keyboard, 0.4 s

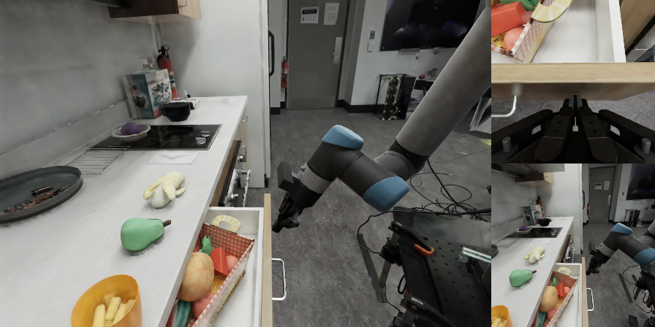R 66 450 500, -49 87 4, 8 0 100, 1. Camera 566, -2 46 89, 100 5 0

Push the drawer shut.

> a24 f2 w2 j3 x1
